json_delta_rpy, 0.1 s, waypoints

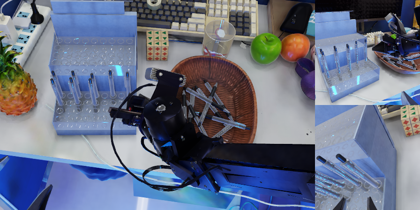R 408 5 123, 84 37 -39, 15 -86 -49, 21. L 216 185 185, 83 -55 -2, -55 -83 -1, 88. Camera -3 -1 724, 55 -5 -83, -4 -100 4

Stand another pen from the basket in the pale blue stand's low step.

{"right": {"position": {"x": -1.0, "y": -18.1, "z": -9.6}, "rotation": {"roll": 3.7, "pitch": 5.9, "yaw": -1.8}}, "left": {"position": {"x": 0.0, "y": 0.0, "z": 0.2}}}
